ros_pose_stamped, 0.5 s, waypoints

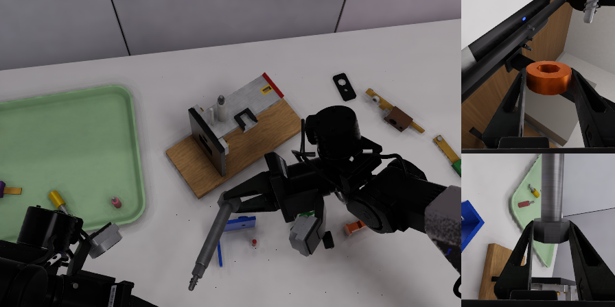R 294 11 144, -9 97 -21, 35 22 91, 30. L 132 138 172, -24 -79 -56, -1 -57 82, 38. Camera 71 47 912, 36 -5 -93, -14 -99 0
right_pose: {position: {x: 0.2938, y: 0.0105, z: 0.1440}, orientation: {x: -0.114, y: -0.768, z: -0.613, w: 0.147}}
right_gripper: {position: 0.0300}
left_pose: {position: {x: 0.1325, y: 0.1377, z: 0.1725}, orientation: {x: 0.880, y: -0.060, z: -0.108, w: 0.459}}
left_gripper: {position: 0.0378}

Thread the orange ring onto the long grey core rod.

right_pose: {position: {x: 0.2877, y: 0.0242, z: 0.1265}, orientation: {x: -0.119, y: -0.758, z: -0.602, w: 0.222}}
right_gripper: {position: 0.0000}
left_pose: {position: {x: 0.1265, y: 0.1165, z: 0.1913}, orientation: {x: 0.850, y: -0.023, z: -0.141, w: 0.507}}
left_gripper: {position: 0.0000}
